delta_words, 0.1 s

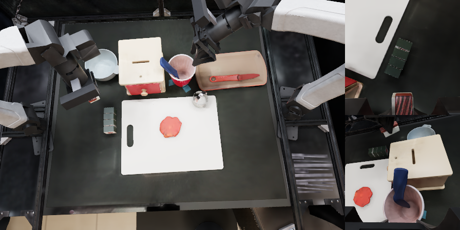R 65 584 334, -75 63 -19, -7 22 97, 47. L -283 633 240, 14 93 -34, -89 -3 -45, 31. Camera 735, -1 97 24, 100 1 0

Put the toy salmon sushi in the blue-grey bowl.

R left 20 up 12 away 1 tipnear 3 ccw 1 tipleft 7 open 1 L right 7 up 8 away 32 tipaway 1 tipright 2 close 31
